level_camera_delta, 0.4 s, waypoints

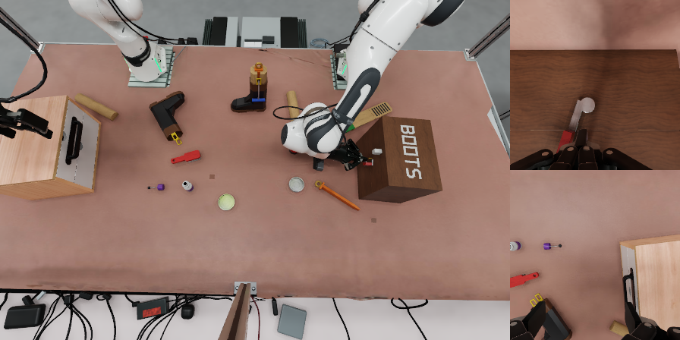R -568 512 269, -4 100 2, -100 -4 0, 88. L 422 808 321, 92 37 -11, 11 1 99, 0. Camera 936, 0 95 32, 100 0 0

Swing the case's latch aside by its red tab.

L498514481501499500499
